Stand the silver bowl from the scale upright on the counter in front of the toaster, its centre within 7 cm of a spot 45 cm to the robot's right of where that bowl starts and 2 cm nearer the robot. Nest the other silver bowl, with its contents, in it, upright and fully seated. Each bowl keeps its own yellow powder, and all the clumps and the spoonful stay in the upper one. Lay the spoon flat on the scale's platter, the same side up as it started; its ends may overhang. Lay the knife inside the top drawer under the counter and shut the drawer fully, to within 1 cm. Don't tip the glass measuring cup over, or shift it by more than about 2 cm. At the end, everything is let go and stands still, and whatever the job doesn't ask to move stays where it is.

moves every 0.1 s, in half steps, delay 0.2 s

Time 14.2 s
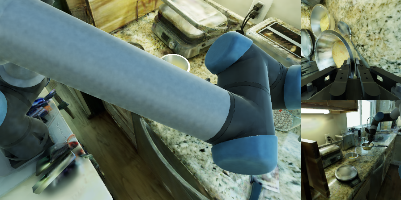C557 R544628330465583544552556436008

R578584404
R549602440
R529612464
R516596480
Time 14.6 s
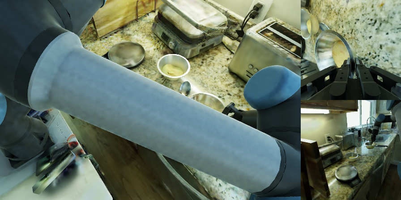C557 R555635316465583544552556436008

R508578489
R505552495
R502532498
R500518498500500500524
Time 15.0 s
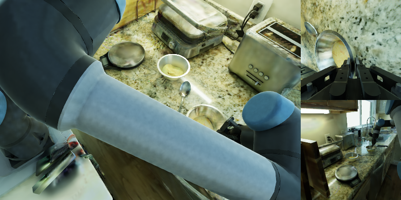C557 R557647313465583544552556436008

R500510500500500500524
R500506500500500500524
R500504500500500500524
R500502500500500500514
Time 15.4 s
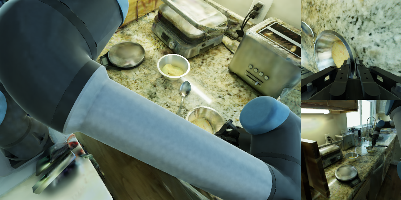C557 R557648313465583544552556436017

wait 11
R510474490
R520450477
R521430496500496500500
R519420518502494502500
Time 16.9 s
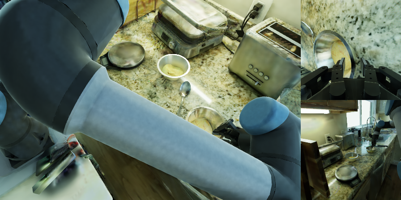C557 R558647313465583544552556436032

R499428575504488503500
R482440627505484505500
R468450669505480505500
R459454698507478505500
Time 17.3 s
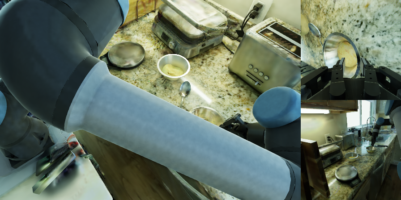C557 R558639319462581543553558438032

R452458713507476505500
R447460720507476507500
R444462724507476507500
R444462724509476508500
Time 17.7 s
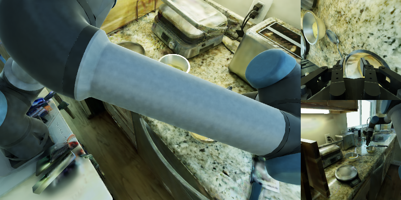C557 R553634343455579542557561445032

R442488711507478507500
R443514699507480505500
R451542654506484503500
R458564612504490503500
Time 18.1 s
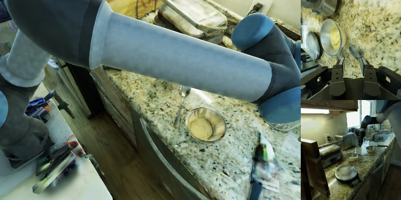C557 R547632365449577540559564452032

R469558570502494500500
R481544541
R488526522
R494514513
